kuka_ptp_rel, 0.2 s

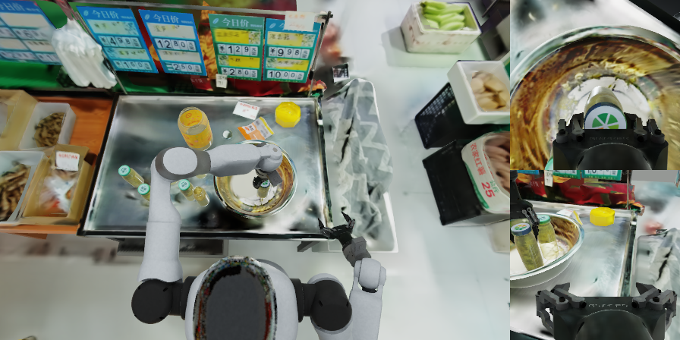R joints -120 73 72 135 21 -31 -38, 307 -340 192, 80 22 -55, 27 -96 0, 102. L joints 147 87 -86 -78 -25 10 61, 456 -64 125, 0 1 -100, -53 85 1, 61. Camera 43 -29 1297, 38 0 -92, 2 -100 0

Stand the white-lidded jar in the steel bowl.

L: PTP_REL {A1 1.01, A2 -0.09, A3 -0.22, A4 0.11, A5 0.84, A6 0.65, A7 -0.40}
L: GRIP(80.0)
